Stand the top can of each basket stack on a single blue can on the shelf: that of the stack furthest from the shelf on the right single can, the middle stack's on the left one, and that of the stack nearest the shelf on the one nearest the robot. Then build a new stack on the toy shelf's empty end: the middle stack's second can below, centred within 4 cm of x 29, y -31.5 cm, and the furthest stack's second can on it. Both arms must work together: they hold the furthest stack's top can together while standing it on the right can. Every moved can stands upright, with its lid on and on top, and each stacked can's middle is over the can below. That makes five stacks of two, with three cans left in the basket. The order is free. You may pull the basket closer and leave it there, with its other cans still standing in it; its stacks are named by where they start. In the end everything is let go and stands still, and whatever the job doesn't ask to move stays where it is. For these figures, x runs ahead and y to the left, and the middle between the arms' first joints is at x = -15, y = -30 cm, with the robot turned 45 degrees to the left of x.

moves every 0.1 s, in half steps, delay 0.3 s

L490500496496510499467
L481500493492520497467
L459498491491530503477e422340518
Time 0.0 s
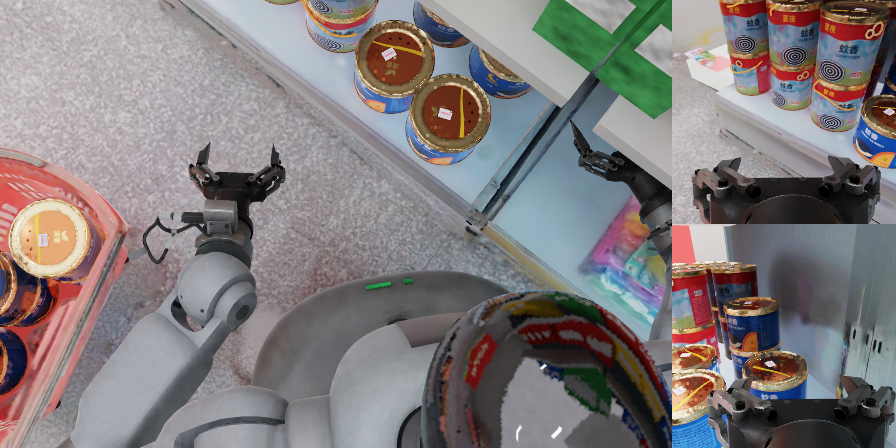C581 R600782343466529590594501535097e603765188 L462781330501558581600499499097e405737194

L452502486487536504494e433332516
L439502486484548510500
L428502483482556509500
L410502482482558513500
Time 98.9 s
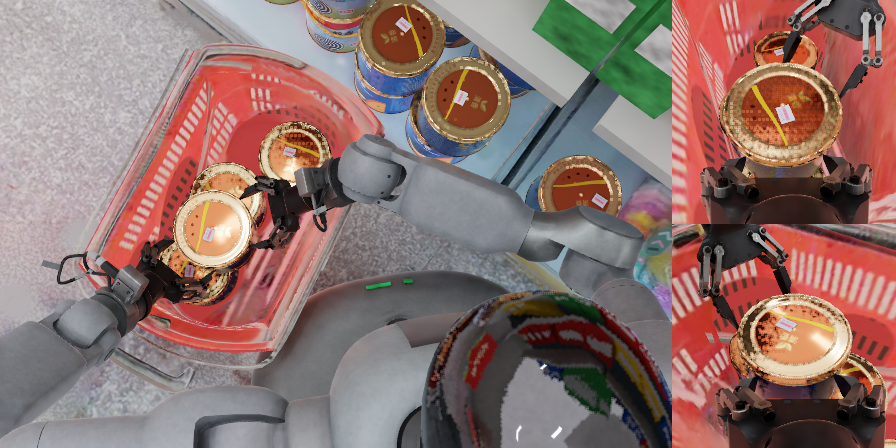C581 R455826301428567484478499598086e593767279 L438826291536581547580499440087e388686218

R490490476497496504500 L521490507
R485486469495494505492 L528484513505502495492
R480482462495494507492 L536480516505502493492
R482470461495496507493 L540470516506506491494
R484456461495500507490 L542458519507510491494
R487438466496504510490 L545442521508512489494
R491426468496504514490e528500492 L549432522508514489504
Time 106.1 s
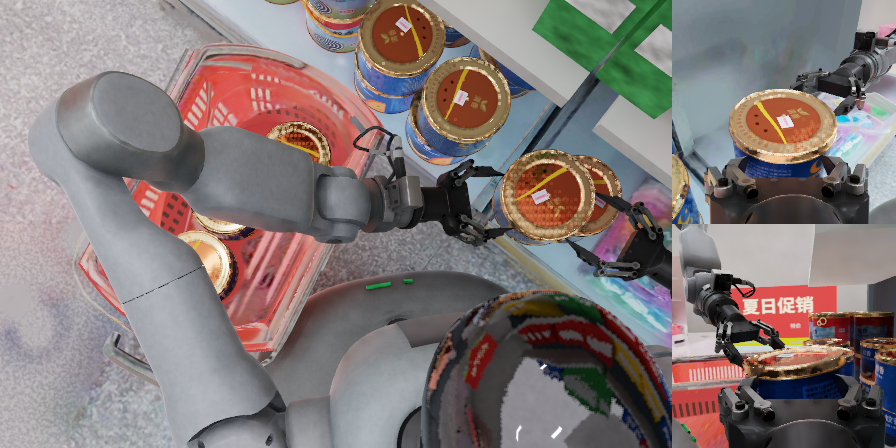C581 R589774299417501555556502583082e646723183 L569776304588546511513498401081e440676300

R543500513e505514517 L579480498500510490500
R529496509502498500500e502516512 L566478494500508490500
R519496505 L556478491499508492500
R502494500 L539478484499506494500e500530502
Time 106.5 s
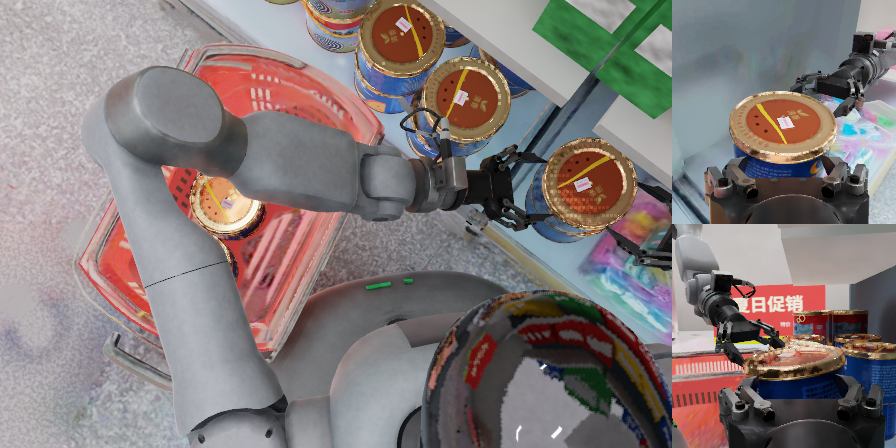C581 R605776303419501558558501581082e646728186 L584777309590543507509498400081e448685305

R490492498 L527476482499506494500e490526498
R485492496502494500500 L520476479497504491500
R485492496 L520476479499506494500
R485492496 L520476479499506494500
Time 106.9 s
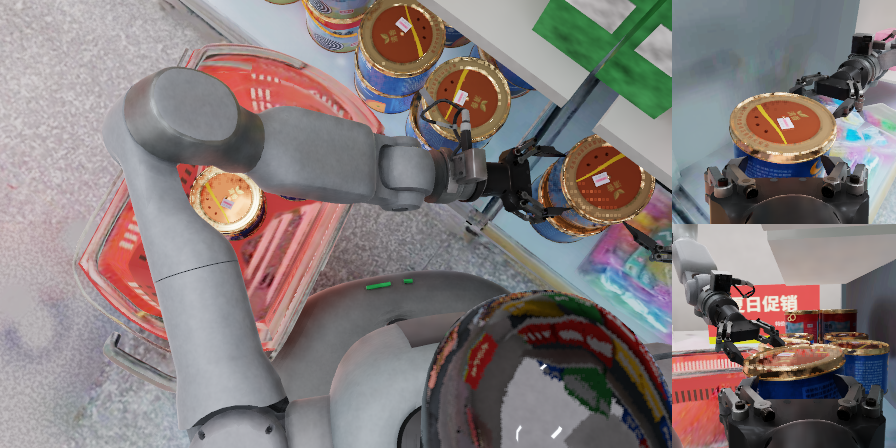C581 R610776305420501560560501580082e646730187 L590778310590543506508498400081e451689306

R485492496 L520474479499506494500
R485492496 L520476479499504494500
R485492496 L520476479499504494500
R483504495 L520488477499504494500
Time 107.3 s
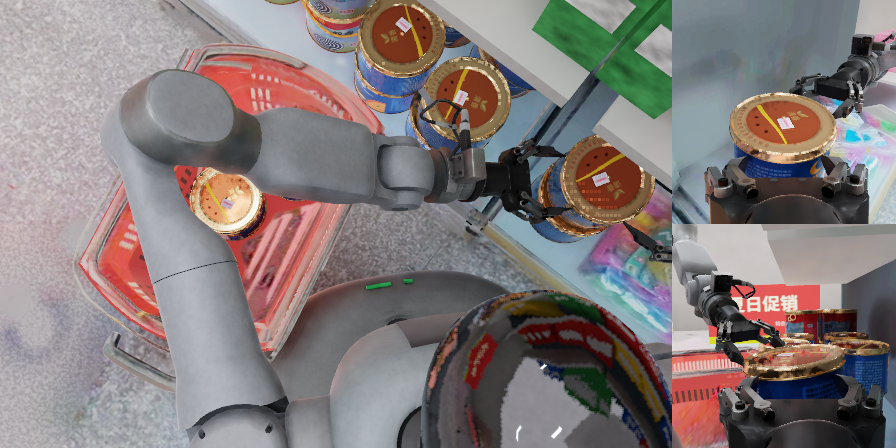C581 R610776304420501559559501580082e646730187 L590778310590542506508498400081e450690306

R483518493 L520502475499506494500
R483524493 L520508475499506494500e498542500
R483524491 L520506473499506494500e494544497
R483516493 L520498475497506493500
R483510495 L520492475497506493500
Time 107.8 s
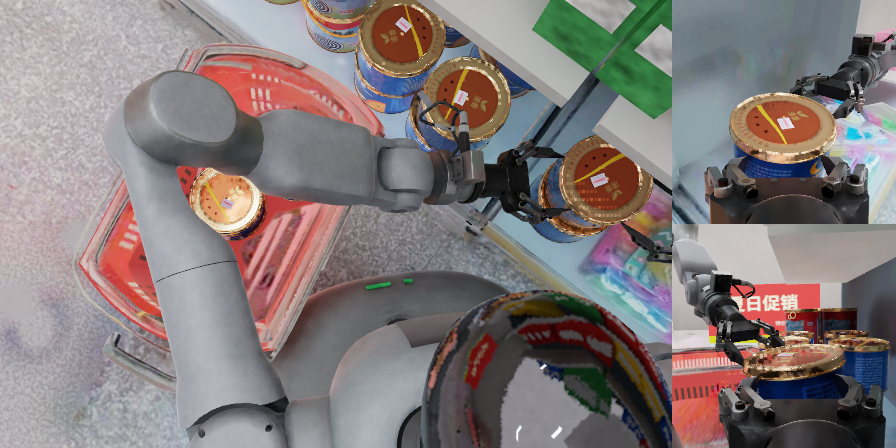C581 R610778305420501559559501580082e646731188 L590780311590542506508498400081e451691306

R485506492 L516492478499504494500
R485506490500496500500 L512494478499504496500
R485502490e492506497 L512492478
R485500492 L512492478
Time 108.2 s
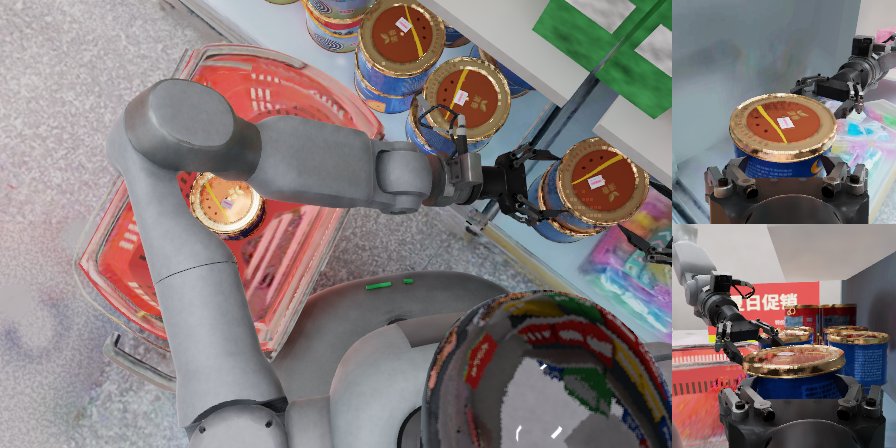C581 R611783305420501560560501580082e646734189 L590784311591542506508498400081e449697305

R485498492 L511492480e498510498
R485498494 L511492480
R485498494 L511492480
R485498494 L511492480
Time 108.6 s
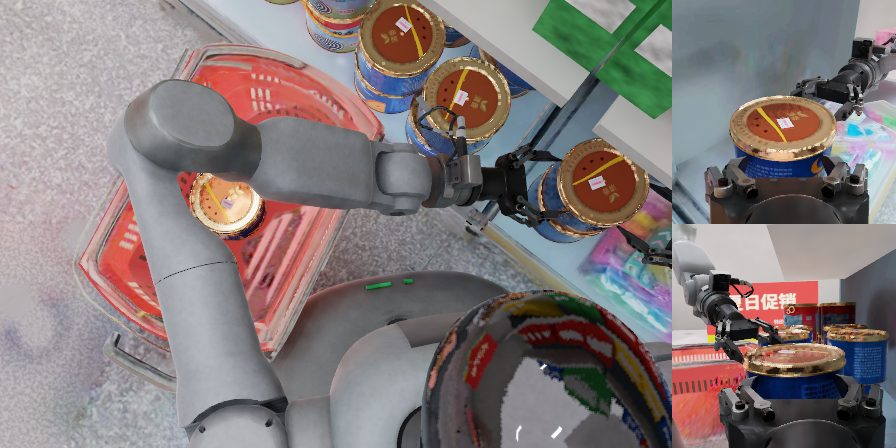C581 R611784304420501560560501580082e645734189 L590784310591541506508498400081e449698305

R485498494 L511492480
R485498494 L511492480
R496498489500496500514 L500494488498502500516
R508500487500498500514 L489498494500502502516
R525500482500500500510 L470500497500500500512
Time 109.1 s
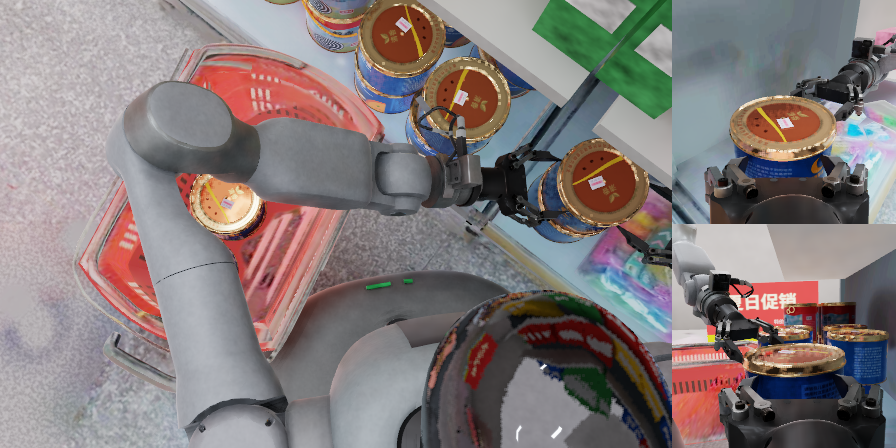C581 R611784304420501560560501580082e645734189 L590784310591541506508498400081e449699305

R538502478 L453506501
R534504479 L459512493
R527506484 L469512493
R515502492 L485508496
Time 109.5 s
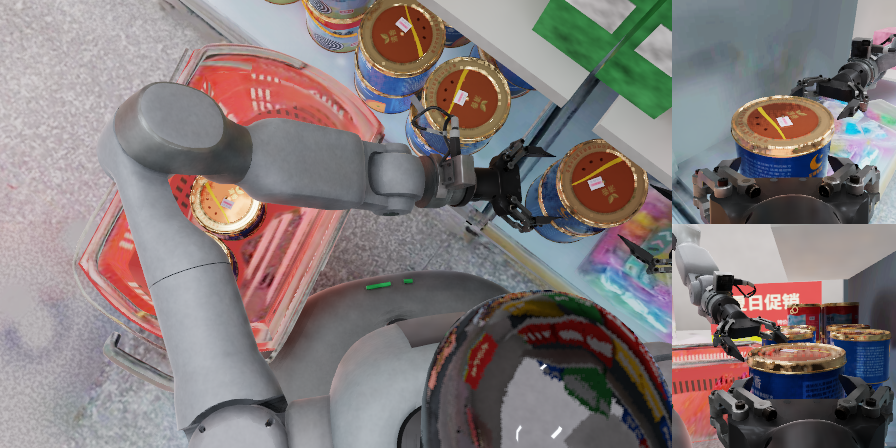C581 R613784301419501559559501581095e645734189 L587784310591541506507498400096e446698304

R509500497 L495504495
R502496500 L501500496
L501500496
L501500496
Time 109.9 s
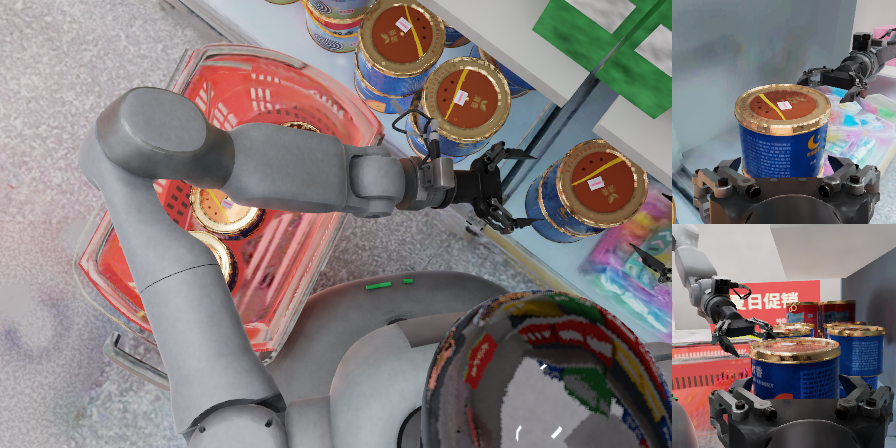C581 R617785299419501559559502581095e645734188 L581786310591542506508498400096e442698303

L501500496
L501500496
hold
hold
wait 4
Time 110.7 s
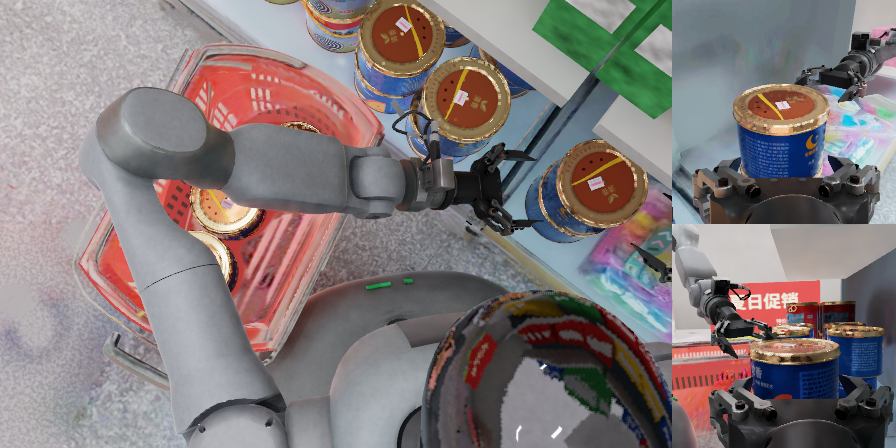C581 R617785299419501559559501581095e645733189 L581786309591541506507498400096e442698302

hold
hold
hold
hold
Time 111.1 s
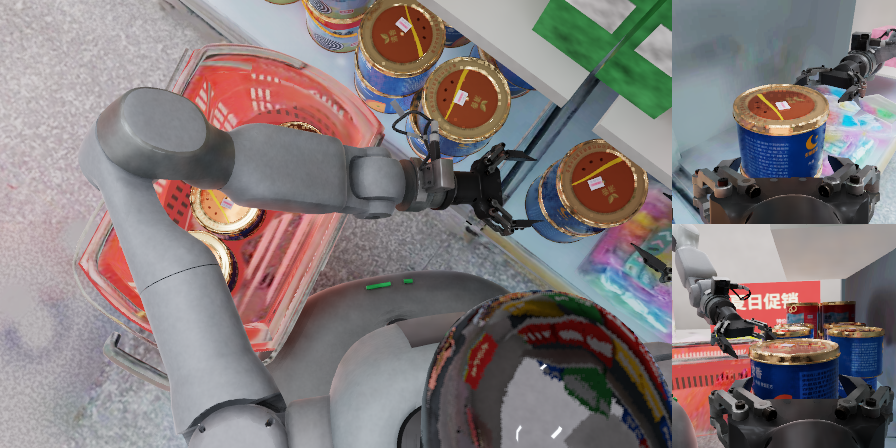C581 R617784299419501559559501581095e645733189 L581786309591541506507498400096e442698302

hold
hold
hold
hold
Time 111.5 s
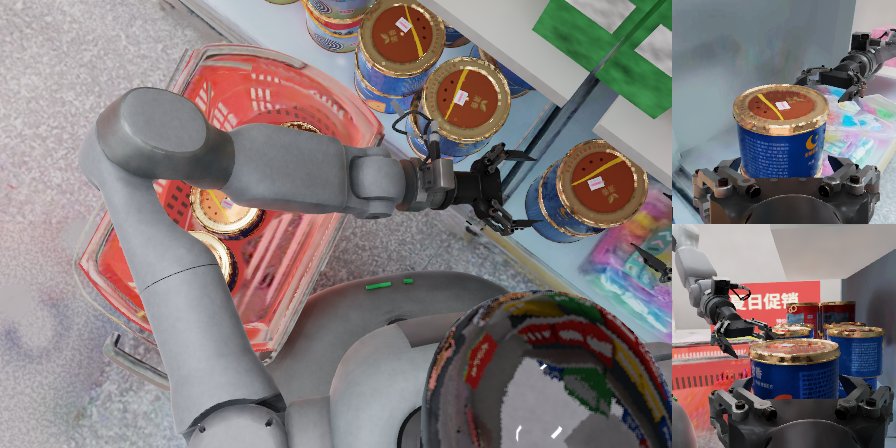C581 R617784299419501559559501581095e645733189 L581786309591541506507498400096e442698302

hold
hold
hold
hold
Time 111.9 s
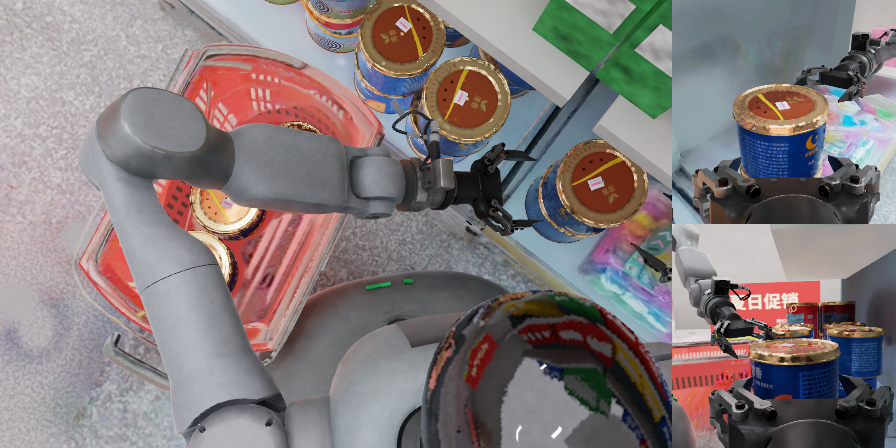C581 R617784299419501559559501581095e645733189 L581786309591541506507498400096e442698302

done
